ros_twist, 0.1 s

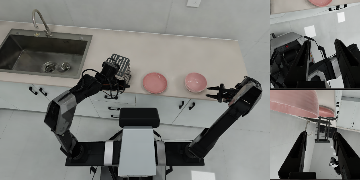R 331 -454 112, 39 74 -55, -92 34 -19, 38. L 297 57 237, 34 -58 -74, -29 -81 51, 36. Camera -134 22 988, 48 -2 -88, -1 -100 2

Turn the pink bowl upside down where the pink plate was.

right_twist: {linear: {x: 0.000, y: 0.000, z: 0.000}, angular: {x: 0.00, y: 0.00, z: 0.00}}
right_gripper: {position: 0.038}
left_twist: {linear: {x: -0.010, y: -0.022, z: 0.037}, angular: {x: 0.08, y: 0.00, z: -0.34}}
left_gripper: {position: 0.036}
